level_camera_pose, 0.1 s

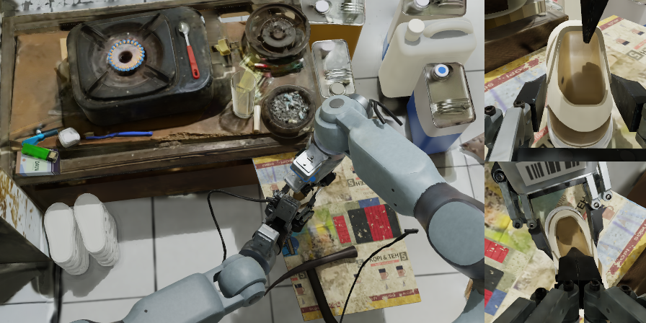R 138 1305 453, -13 99 -4, -70 -6 71, 0. L 143 1361 465, 49 37 79, 85 -1 -52, 54. Camera 1405, 0 93 36, 100 0 0
R534826363487599496430494571000 L536840366549537579585499448054

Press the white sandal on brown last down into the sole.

R534829364 L536840366549537579585499448012
